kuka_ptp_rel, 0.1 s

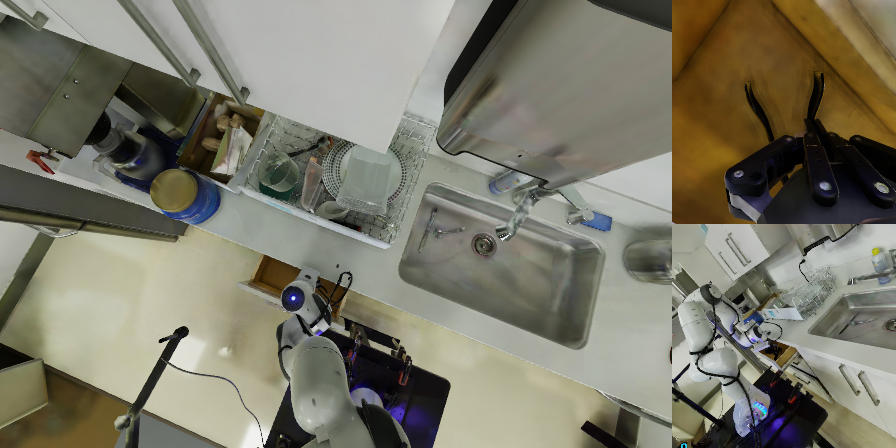R joints 43 30 4 -136 -13 166 15, 358 -323 -125, -3 0 -100, 74 67 -2, 6. Camera 290 -458 929, 6 -15 -99, -93 -36 0

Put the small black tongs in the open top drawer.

PTP_REL {A1 0.07, A2 0.45, A3 -0.16, A4 -0.04, A5 -0.01, A6 0.84, A7 0.47}
GRIP(0.3)
